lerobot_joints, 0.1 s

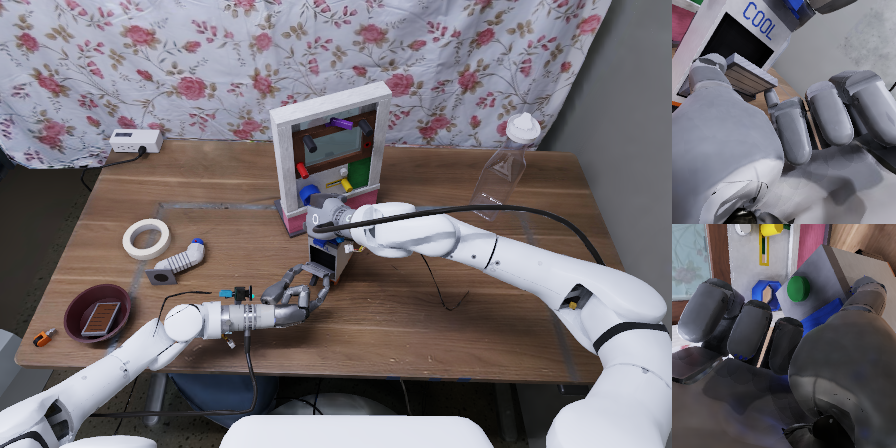R joints 6 -44 -74 -115 -68 18 42, 562 8 179, 58 -30 -76, -48 -88 -1, 70, tips -48 -129 235, -47 -216 236, -13 -144 135, 8 -147 132, 29 -154 129. L joints 41 55 52 -89 161 42 35, 475 61 118, 86 -45 24, -46 -89 -3, 51, tips -64 136 226, -65 199 227, -25 147 126, -5 153 128, 13 161 121. Camera -9 17 968, 59 -1 -81, 1 -100 2
{"right_j1.pos": 6.1, "right_j2.pos": -44.3, "right_j3.pos": -74.4, "right_j4.pos": -115.2, "right_j5.pos": -67.7, "right_j6.pos": 18.1, "right_j7.pos": 42.0, "right_grip.pos": 74, "right_thumb_x.pos": -48.4, "right_thumb_y.pos": -129.3, "right_thumb_z.pos": 235.0, "right_index_x.pos": -47.3, "right_index_y.pos": -216.4, "right_index_z.pos": 235.6, "right_middle_x.pos": -12.7, "right_middle_y.pos": -143.5, "right_middle_z.pos": 134.6, "right_ring_x.pos": 7.8, "right_ring_y.pos": -147.0, "right_ring_z.pos": 131.7, "right_little_x.pos": 28.6, "right_little_y.pos": -153.7, "right_little_z.pos": 128.9, "left_j1.pos": 41.2, "left_j2.pos": 55.4, "left_j3.pos": 52.1, "left_j4.pos": -88.6, "left_j5.pos": 160.7, "left_j6.pos": 42.1, "left_j7.pos": 34.8, "left_grip.pos": 53, "left_thumb_x.pos": -64.5, "left_thumb_y.pos": 135.8, "left_thumb_z.pos": 226.1, "left_index_x.pos": -65.4, "left_index_y.pos": 199.2, "left_index_z.pos": 226.7, "left_middle_x.pos": -24.9, "left_middle_y.pos": 147.3, "left_middle_z.pos": 126.0, "left_ring_x.pos": -5.1, "left_ring_y.pos": 153.5, "left_ring_z.pos": 128.1, "left_little_x.pos": 12.8, "left_little_y.pos": 160.8, "left_little_z.pos": 120.5}

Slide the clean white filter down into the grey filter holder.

{"right_j1.pos": 6.2, "right_j2.pos": -44.2, "right_j3.pos": -74.4, "right_j4.pos": -115.1, "right_j5.pos": -67.6, "right_j6.pos": 18.2, "right_j7.pos": 42.0, "right_grip.pos": 29, "right_thumb_x.pos": -48.6, "right_thumb_y.pos": -129.0, "right_thumb_z.pos": 235.0, "right_index_x.pos": -47.0, "right_index_y.pos": -215.6, "right_index_z.pos": 235.7, "right_middle_x.pos": -12.7, "right_middle_y.pos": -143.6, "right_middle_z.pos": 134.5, "right_ring_x.pos": 7.8, "right_ring_y.pos": -147.0, "right_ring_z.pos": 131.7, "right_little_x.pos": 28.6, "right_little_y.pos": -153.7, "right_little_z.pos": 128.9, "left_j1.pos": 40.9, "left_j2.pos": 54.8, "left_j3.pos": 52.3, "left_j4.pos": -87.7, "left_j5.pos": 161.0, "left_j6.pos": 42.4, "left_j7.pos": 34.9, "left_grip.pos": 7, "left_thumb_x.pos": -64.6, "left_thumb_y.pos": 135.4, "left_thumb_z.pos": 226.1, "left_index_x.pos": -65.6, "left_index_y.pos": 199.6, "left_index_z.pos": 226.7, "left_middle_x.pos": -24.9, "left_middle_y.pos": 147.3, "left_middle_z.pos": 126.0, "left_ring_x.pos": -5.1, "left_ring_y.pos": 153.5, "left_ring_z.pos": 128.1, "left_little_x.pos": 12.8, "left_little_y.pos": 160.8, "left_little_z.pos": 120.5}
